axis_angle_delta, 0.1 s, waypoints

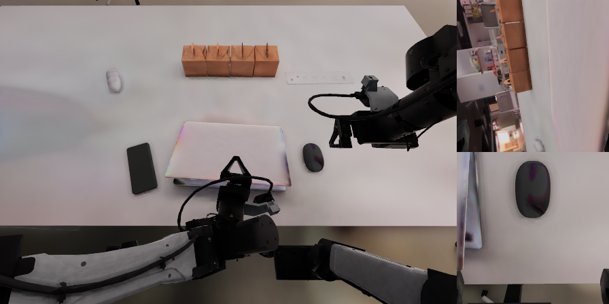R 259 -292 213, 15 1 -99, 0 -100 -1, 98. L 212 -14 131, 95 -9 -31, -30 9 -95, 98. Camera 59 2 583, 43 0 -90, 0 -100 0

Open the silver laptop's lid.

right position: 0.0 0.0 0.1; rotation: -0.53 0.40 0.75 0.2
left position: 3.3 -0.8 9.1; rotation: -0.66 -0.74 0.12 12.0
